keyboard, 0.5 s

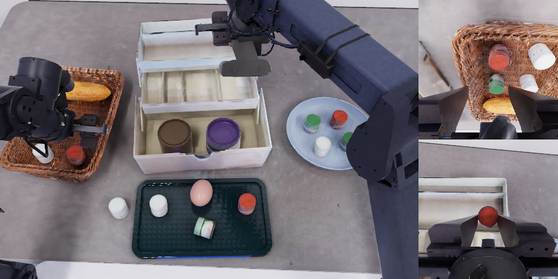R 53 508 595, -6 79 61, 100 1 9, 32. L -267 620 427, 6 90 44, -99 1 10, 55. Camera 715, 0 83 56, 100 0 0

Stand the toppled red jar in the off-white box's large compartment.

R> d1 f18 w26 k1 x14 L> x1
